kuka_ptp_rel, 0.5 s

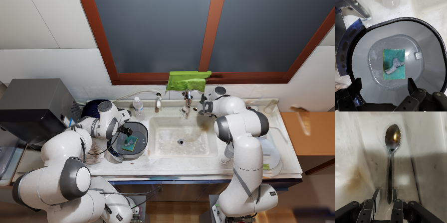R joints 11 39 -8 -110 11 157 -82, 665 -283 18, 17 0 -99, 96 -24 16, 28. L joints -43 -18 49 -153 20 143 5, 421 328 168, 7 -3 -100, -29 -96 1, 86. Camera -124 42 1277, 54 0 -84, -1 -100 0

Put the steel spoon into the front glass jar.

R: PTP_REL {A1 -0.04, A2 0.09, A3 0.01, A4 0.22, A5 -0.22, A6 -0.34, A7 0.19}
R: GRIP(28.4)
L: PTP_REL {A1 4.09, A2 -5.60, A3 -0.24, A4 5.55, A5 1.26, A6 -10.07, A7 4.69}
L: GRIP(85.7)
